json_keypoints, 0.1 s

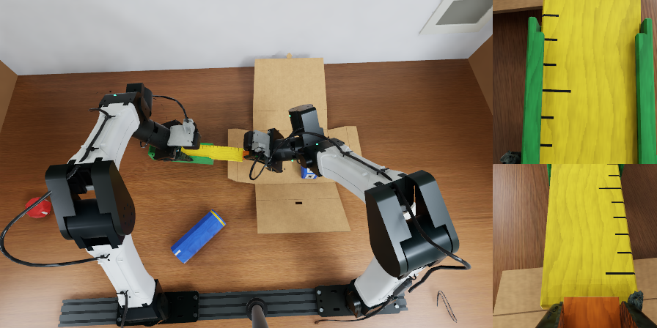R 373 7 106, 16 85 -50, 99 -14 8, 20. L 397 170 85, -3 -57 -82, -99 12 -4, 47. Camera 68 20 797, 37 -1 -93, -4 -100 -1
{"right": {"points": [353.6, -95.9, 165.8, 352.9, 9.4, 104.9, 392.3, 3.8, 107.9]}, "left": {"points": [400.8, 238.5, 183.7, 363.7, 174.3, 83.6, 429.9, 166.1, 86.6]}}

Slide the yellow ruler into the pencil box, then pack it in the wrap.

{"right": {"points": [360.2, -83.3, 169.6, 359.5, 22.9, 110.5, 396.8, 18.2, 113.7]}, "left": {"points": [401.1, 238.5, 183.8, 369.0, 173.8, 83.9, 424.9, 166.9, 86.4]}}
